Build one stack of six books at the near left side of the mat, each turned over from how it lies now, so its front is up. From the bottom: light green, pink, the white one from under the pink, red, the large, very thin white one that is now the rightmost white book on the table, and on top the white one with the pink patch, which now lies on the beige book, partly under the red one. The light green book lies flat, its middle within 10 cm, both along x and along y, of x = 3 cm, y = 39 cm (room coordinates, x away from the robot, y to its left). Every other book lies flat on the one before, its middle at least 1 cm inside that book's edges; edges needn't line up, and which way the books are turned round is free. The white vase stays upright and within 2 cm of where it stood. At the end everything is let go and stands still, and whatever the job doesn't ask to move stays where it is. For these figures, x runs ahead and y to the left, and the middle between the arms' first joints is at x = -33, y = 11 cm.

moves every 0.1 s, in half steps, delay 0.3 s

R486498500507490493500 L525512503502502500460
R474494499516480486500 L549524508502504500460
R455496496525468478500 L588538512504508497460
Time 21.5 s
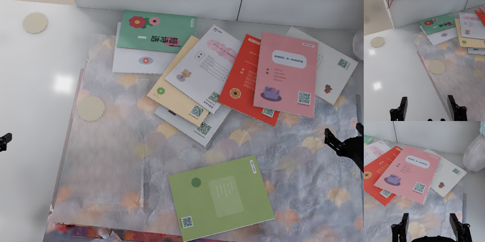C570 R593711324487557581598498517070e581704197 L399686315538560570589497454071e389684198

R443496496533458471500 L613548515506508497462e535532493
R434500493534454469500 L633556515505510495473e539532493
R432500493536452467500 L637558512505512495491
R432500491536452465500 L639558512505512495500
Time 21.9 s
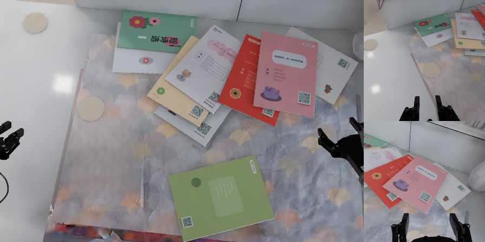C570 R586708325478544587593481533070e582703192 L410692317540558571588498452019e393688198

R436502490536452465500 L639558510505512495500
R437506484534450465500 L639556498505512495500
R441510480533452463500 L636556488505512495500
R442514475533452461500 L633556470505512493500
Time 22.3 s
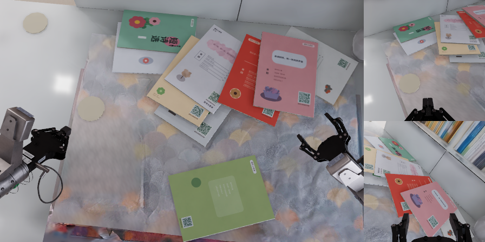C570 R572705323456527586568447552070e587700188 L436705321545555571585499447000e401695197

R444514471533452461500 L627558455503512494500
R446514471533452459500 L613556439501510496500
R446514471533452459500 L602552432501508496500
R450514470531452460500 L588546418501508496500
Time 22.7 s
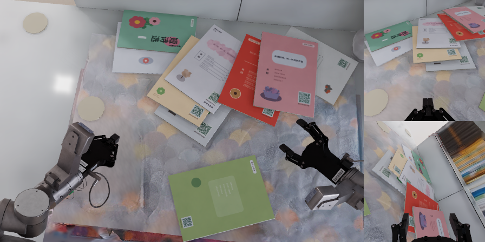C570 R557708317431522569524417551070e593697193 L465717317552549570580501440000e411698193

R456516472529452460500 L576544407499508496500
R466520470524452456500 L557550400499506496500
R472524469522454453500e548466544 L545552395
R475526467519454449500e580430544 L528562406
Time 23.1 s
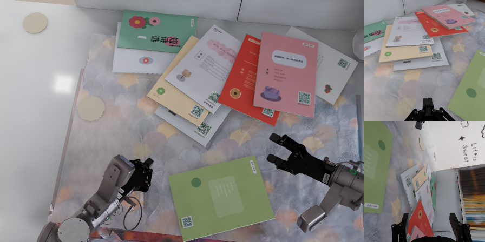C570 R547711310419531550485407534070e597695199 L481725305556546569577501436000e415695183

R477530461517452447500 L520560421496504499500
R487532461515452446500 L508548453
R489528463511452446500e559412565 L503536473
R503532465504456443500e547408577 L501522490
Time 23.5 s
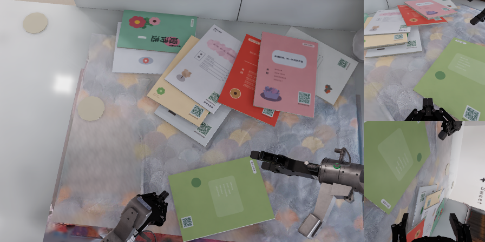C570 R541717304421553529447416508070e607687209 L488734287558544568576501435000e415686171

R516534470500460437500 L501520496
R523540473498464438500 L502514498
R521544475496464438500 L500510500
R517544478495470448500 L500508500
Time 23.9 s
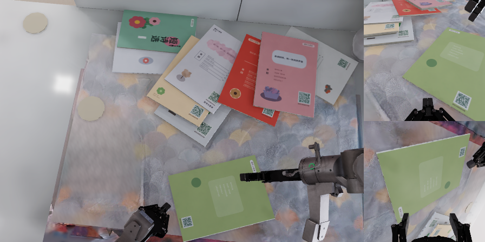C570 R541726295442581508419444483070e617672222 L489741282559545567575500434000e415684169

R510540485497476460500 L500508498
R507530491499486478500e486474544 L500508498
R499520494499494490500e494474527 L499508496
R506514501 L499508496
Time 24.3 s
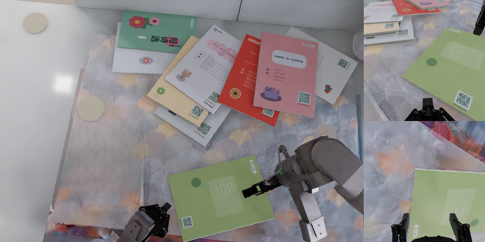C570 R546736289479598496409479464070e615663238 L489741283559544567575501434000e415684169

R500512502 L499508496
R500512500 L499506496
R500512498e501482508 L499506496
R500508498e504476512 L499506496
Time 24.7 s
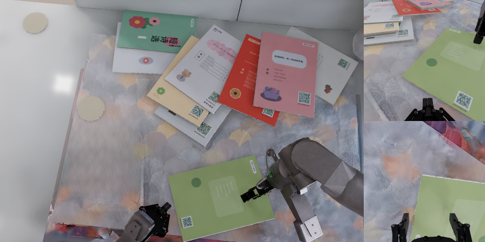C570 R546740289487599495409486461070e614660244 L489741283559544567575501434000e415685169

R504506501 L499506496
R504504501 L499506496
R504504499 L499506496
R504504499 L499506496
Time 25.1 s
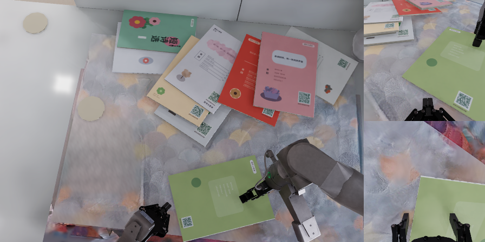C570 R546742288486599494409485460070e613658245 L489741283559544567575501434000e415685169

R504504499 L499506496
R504504499 L499506496
R504504499 L499506496
R504504499 L499506496
R504504499 L499506496
R504504499 L499506496
R504504499 L499506496
R504504499 L499506496
R504504499 L499506496
R504504499 L499506496
R504500499 L502504498
R504498499 L506502499
R500498500 L510502501
R496500501 L512504500
R492502497e500478512 L514504502
R487502496e498474516 L516504502
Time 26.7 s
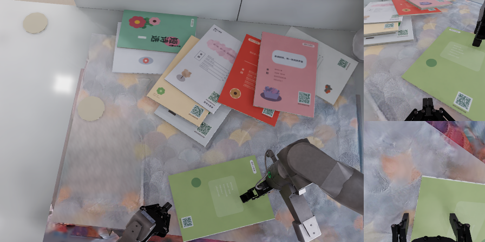C570 R546741288487599494409486461070e613657245 L490741283559545567575501434000e416685170

R490498497 L514504502
R485498496 L512506500
R485498494 L508506499
R485496492 L505506495
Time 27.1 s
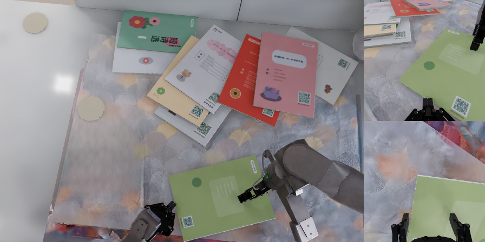C570 R545742288487599495409486461070e613655247 L493741284559545568575501434000e417686170

R483492492e497478510 L505506495
R483488490e498472514 L505506495
R483476492509498507500 L505506493
R483468492520500511500 L505506493
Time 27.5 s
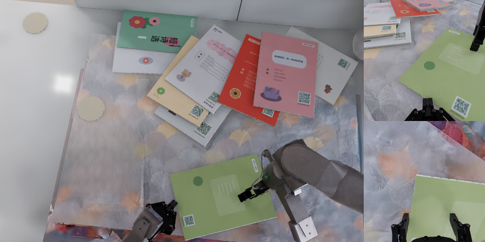C570 R545742289489599496408488462071e613653247 L493741284558544568576501434000e418687171

R480468489529504520500 L505506493
R480474489534506528500 L505506493
R483478480525506533500 L505506493
R483478480517506534500 L505506493
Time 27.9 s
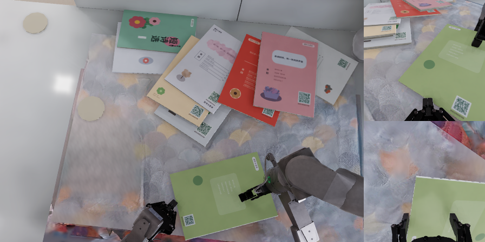C570 R545737290485599508409490461071e617650243 L493741284558544568576501435000e418687171

R483480482499508540500 L505506493
R485480482484508545500 L505506493
R486478488480508547500 L505506493
R485480490482510549500 L505506493
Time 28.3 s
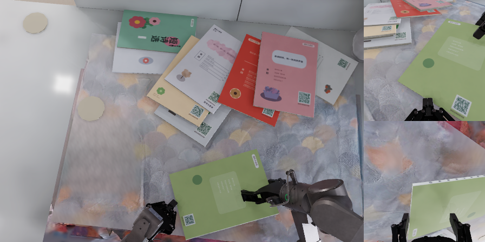C570 R544733290467590527410477464071e624649226 L493741284558544568576501435000e418687171

R484482488482510549500 L505506493
R484482488482508549500 L505506493
R484482488482504549500 L505506493
R508492499483506543500 L503506494
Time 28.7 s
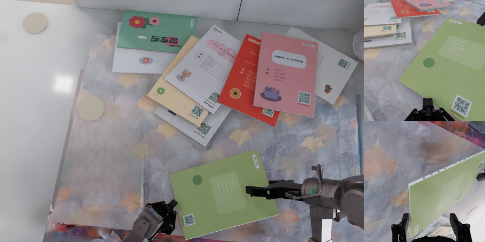C570 R544728291439576523421444476071e627647218 L493741285558544568576501435000e418687171

R512498502483498539500 L503506494
R510502501480490535500 L503506494
R502502502478484533500 L501504494
R496504501478480531500 L499504492
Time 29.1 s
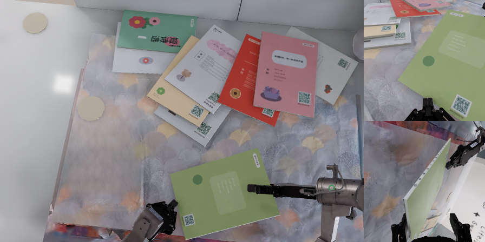C570 R542724289418555516443420484071e626648218 L494741284558544568576501434000e418687171

R496508503488488516500 L499504492
R498508502 L499504494
L499504496
L499504496
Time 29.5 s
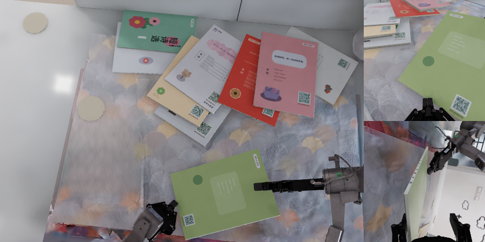C570 R542723289407536499464407491071e623654228 L494741284559544568575501434000e418687171

L499504496
L499504496
L499504496
L499504496
L499504496
L499504496
L499504496
L499504496
L500504498
R500500500500500500460 L500504498
R500500500500500500460 L499504496
R500500500500500500460 L500504498
R500500500500500500461 L500504498
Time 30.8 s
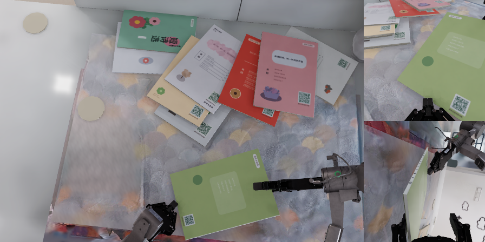C570 R542724289407536498465407491064e622655229 L494741284559545568575501434000e418687171

R500500502500500500473 L500504498
R500500502500500500490 L500504498
L500504498
L500504498
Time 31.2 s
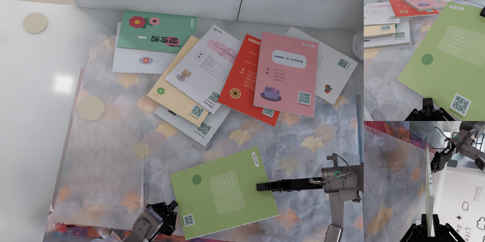C570 R542724289407535498465407491007e622655229 L494741284559545567575501434000e418687170

L500504498
L481486496504498497500
L465470497507498493500
L441452514513496490500
L426440532517496490500
R490486501486504500496 L416446548517496492500
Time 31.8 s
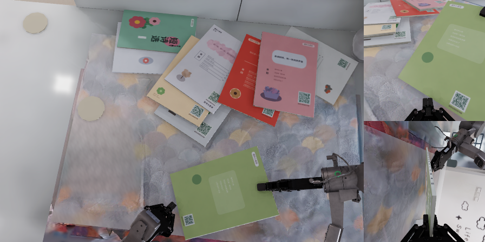C570 R542723289406535498465407491005e622655229 L491741283559543568575500434000e416685170

R478470501474508499496 L413454558515496492500
R462448501457514498496 L411460562513494492500
R450432503443518499496 L410460566513494490500
R440428502436520501496 L404456567500488484500
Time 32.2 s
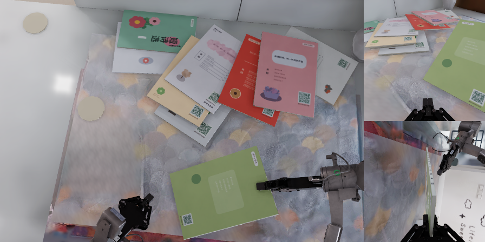C570 R541722289407536498464407500005e622654230 L477732288561533572577499436000e410681169

R433436497425522498496e495436541 L394454571487484478500
R427444494415524497496e490432550 L386446570472478469500
R421448494405526497496e485434554 L376444571461472463500
R418452493397528496496e481442555 L378438571459470461500
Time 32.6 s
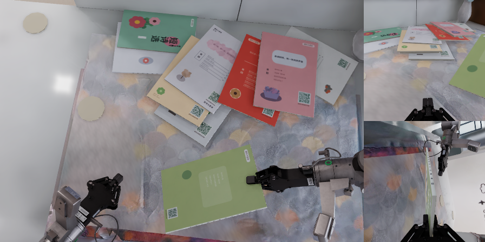C570 R533713291407536498465413534005e622650231 L458726300559527576580488442000e406682173

R416456489392528494496e477452554 L375438573457470461500
R413460485391528496496e476464550 L375440573459470463500
R413462483395526498496e476476546 L377438575461470463500
R419474485405522497496e476490544 L401446562470476472500
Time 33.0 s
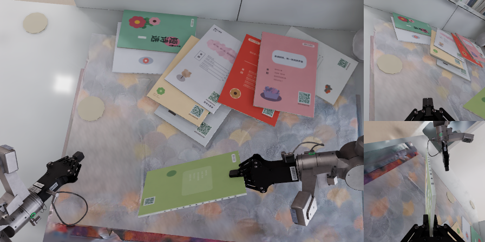C570 R522707293407537498473437573005e620643238 L434719312553537576580448470000e403687181

R430486491425520496496 L424450552481482480500e466504577
R437504500433520495496 L460470532493490491500e453476526
R437514500435518495496 L482490515
R437522500432518493496
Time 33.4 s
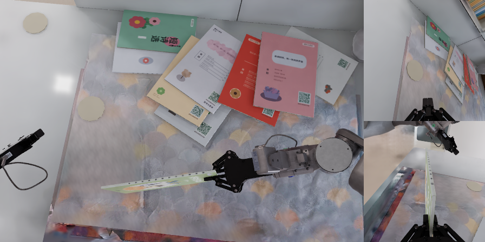C570 R505702292407535491492506600005e615639248 L411709324551547572564424505000e402696200

R437524500432518493496e464534535 L502494502e472472484
R439526500434518493496e464542531 L503494504e463462481
R438526502432520493496
R438530502432520493496 L504496501
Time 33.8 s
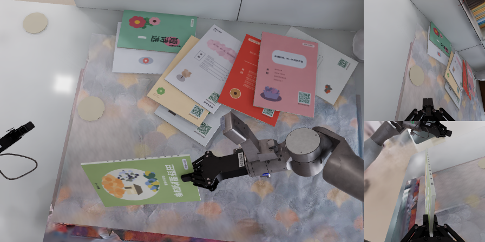C570 R495705293407535487506548587005e609642255 L409708326549547573564424506000e397693203

R437532500432518493496 L500494502e464460485
R439536500434518493496 L500496502e455448482
R439538500436518492496e453560514 L501506496
R451538498447514493496e462562505
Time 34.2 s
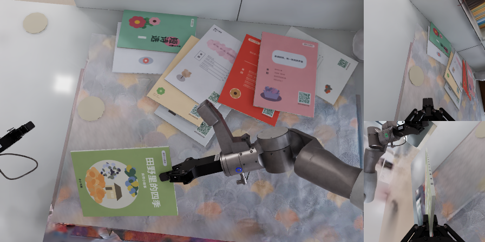C570 R481712294407532483522587545005e599651262 L409707326549546574564424505000e393689200

R460534499455512498496 Le468458490
R474534499474508499496 Le462452489
R488534498490504499496 L500506498
R496524497e494538485
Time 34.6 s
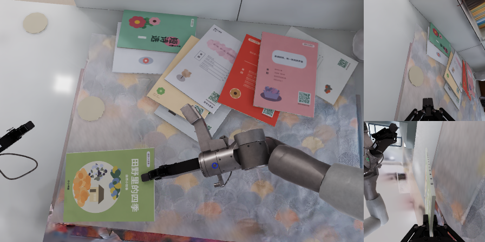C570 R472720295406530481530595505005e591660265 L409707326549547574564424506000e389684199

R498518498e498538482
R498506500 Le481472496
Le483476496
R498496498
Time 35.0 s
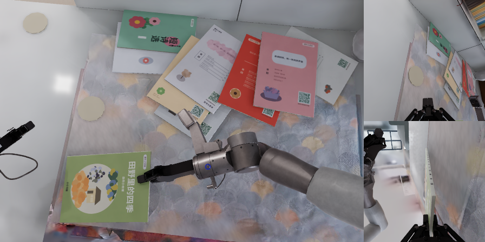C570 R470726294406530482530595501005e588665264 L409708326549548573565424506000e386680198

R498496498
hold
hold
hold
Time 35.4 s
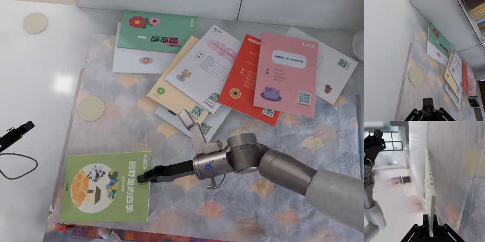C570 R470726295406530482530595500005e588667264 L409708326549548573565424506000e384678197

hold
hold
hold
R502514502498500488529
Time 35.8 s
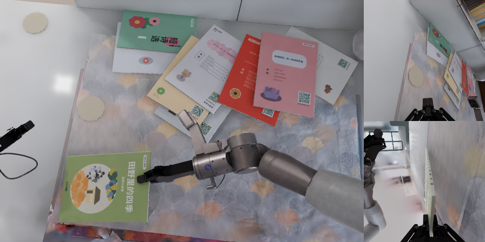C570 R470726294406529482530595500005e588667264 L409708326549547573565424506000e384678197

R504528501499500474529
R504532499500498470522
R504530499502498471505e494508501
R504532501502498471500e491518495
R500526502499500474500
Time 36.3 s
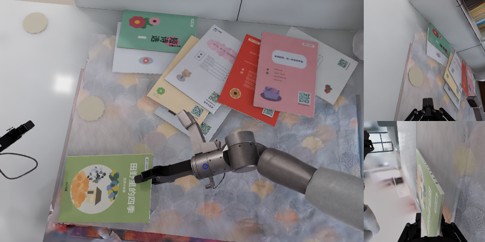C570 R471731294411543481544590498032e588666265 L409708326549547573565424506000e384677197

R512514500500500484500
R525502503e518516481
R541506503e529524472
R540502501
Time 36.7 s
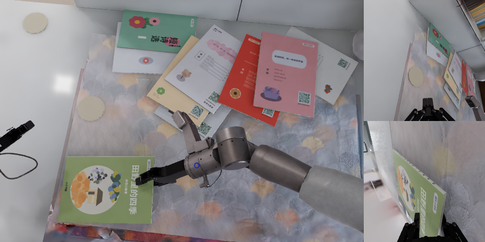C570 R472736294420557481559581499033e587667264 L409708326549547573565424506000e384677197

R542492500
R542482500
R527486503e522506481
R511498505e506512487
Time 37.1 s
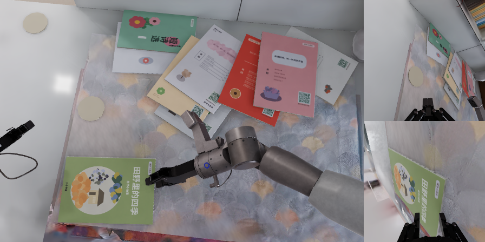C570 R479736294421558481559581500033e591669261 L409708326549547573565424506000e384677197

R500502500
R502504500
hold
hold
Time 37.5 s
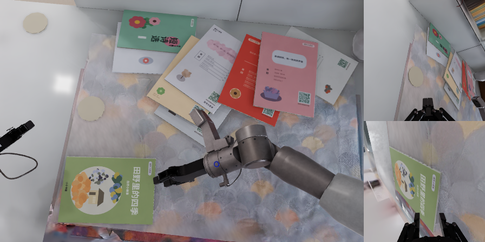C570 R483734295421558481559581500033e595669258 L409708326549547573565424506000e384678197

R517488510500510502509 L527502503499498496540
R535474518503520504509 L551504507497496494540
R567468535505538505506 L592506512497496492540
R589466545507552509500e584504404 L617506515497494490540
R612478552508562511500e583508382 L637508514496494486528
R620490553508566513500 L642506517496494484514
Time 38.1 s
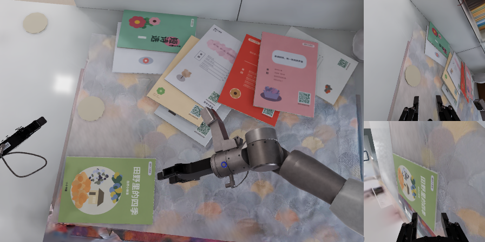C570 R490729299417556495556582493041e603668251 L418709327547547574562422510042e385680199

R626500552508568513500 L646506517496496484500
R626500552508568511500 L647504517496496486500
R626500550508568511500e525498416 L647504517496494486500
R624498552508568513500e512510426 L648502519496494484500
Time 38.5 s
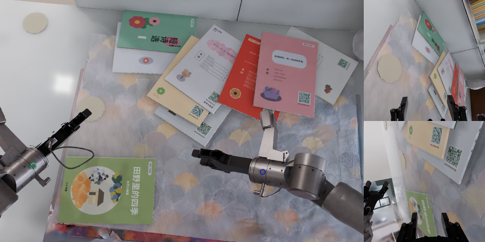C570 R510725311419548533542588477042e616667233 L441712330547546575555418516070e390687204

R624502550506570515500 L648502519496494484500
R623504548506568513500 L646504519496494484500
R617506549508566511500 L646504517496494484500
R616510549508566515500 L644506517494494485500
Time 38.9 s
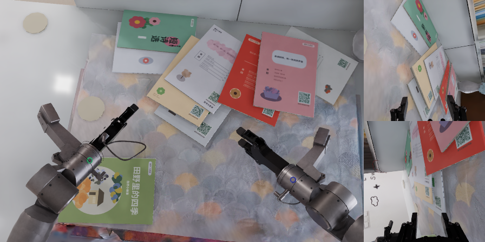C570 R537723324443537573519593468042e620667218 L469715334546545576546414523070e403699214

R601526543506560515500 L646508517494494485500
R592536538506554511500 L644508519494492487500e614518537
R564538528503538510500 L642514517494492487500
R543534520503526508500e442562486 L639520516494494487500
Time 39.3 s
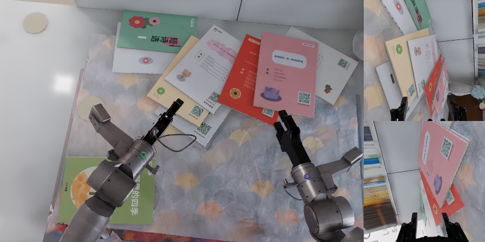C570 R565724337486526595493596472042e614679210 L500717338545543578534411529070e426708223

R524520511501514504500e453546482 L621534514494494489500
R506514499498506502500 L603542513497496490500e554488539
L568544507497498494500e521490540
L541538507
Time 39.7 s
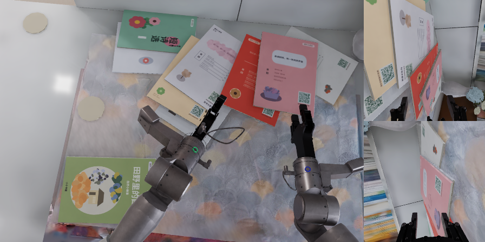C570 R575729341504524597484596477042e606689208 L524721342545542579525409534070e444709229

Re482516486 L521518505
Re482516486 L508504501
R502504498 L502494502
L502494502
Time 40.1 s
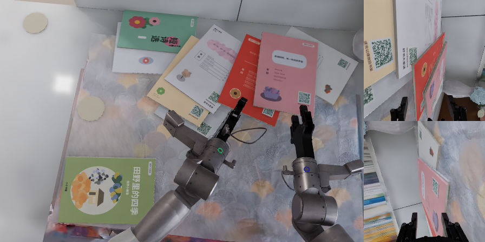C570 R575730341505524597484596477042e603691207 L536730343545542579521409536070e450708234

L502496502
L502496502
L500496502
hold
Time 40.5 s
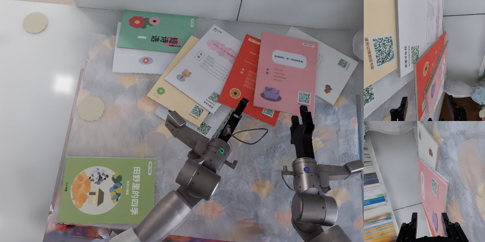C570 R575730341505524597483596477042e602693206 L537730343545542579521409536070e451707234

hold
hold
L505504507
L510510517
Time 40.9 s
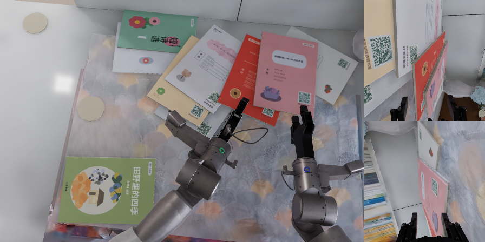C570 R576730341505524597483596477042e601693205 L537730343545542579521409536070e451707235

L513512522
L513510524e492488547
L514504526e487484554
L512500531
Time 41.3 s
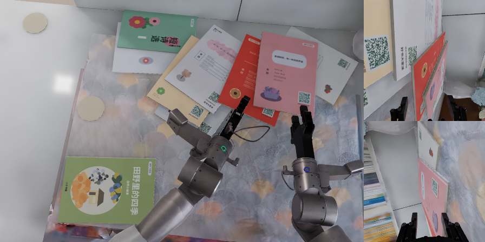C570 R576730341505524597483596477042e601693205 L538731345545542579521409536070e452707237

L514498528
L515500524
L508498515e489486538
L503494504e476488535
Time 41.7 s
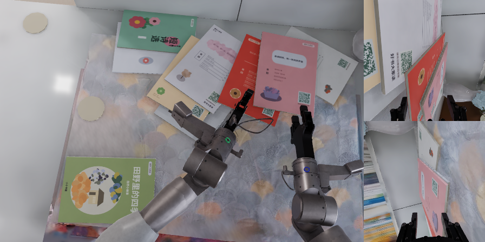C570 R575730341505524597483596477042e601693205 L541731351545542579521409536070e452704245

L497492504
L500494502
hold
hold
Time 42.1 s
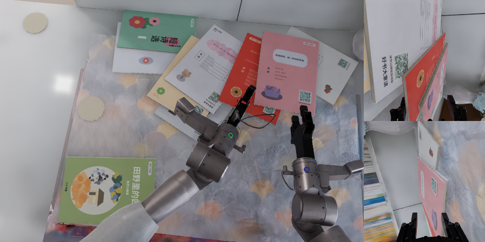C570 R575730341505524597483596477042e601693205 L542732353545542579521409537070e451702250

hold
L500496500504498497460
L500494498508498497460
L501496494510500499460
L501494494512502498461e479498509
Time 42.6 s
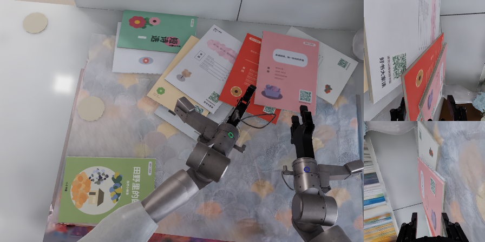C570 R575730341505524597483596477042e601693205 L542731353545541579521409536064e450702250

L499496494514500498473e477498511
L498492498516500500490
L499498496512502498493
L499500494512500498494
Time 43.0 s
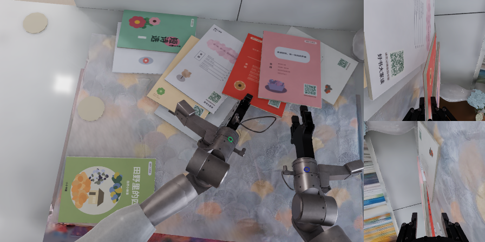C570 R575730341505524597483596477042e601693205 L542729352545534582519406529009e449702250

L499504492510500501495
L499506492508500501495e487498508
L497506496e487496512
L498504500
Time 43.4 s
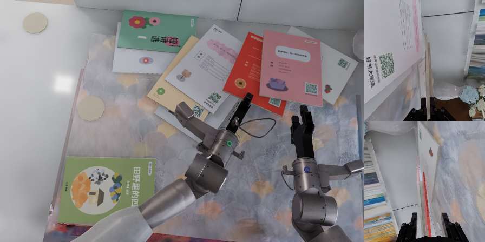C570 R575730341505524597483596477042e601693205 L543727352546525585517403519005e447703250

hold
hold
L498504500
hold
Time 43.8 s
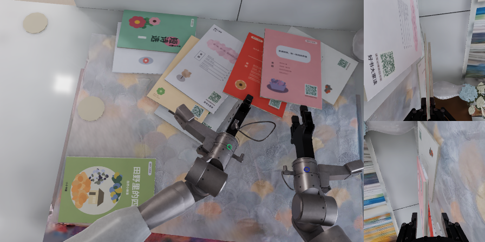C570 R575730341505524597483596477042e601694206 L543727351546522586518403516005e445702251

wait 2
R502500516500498498500
R504502532499498496500
R504500548e465526525
R501504556e454532530
R507502550
R506500544
R503498526
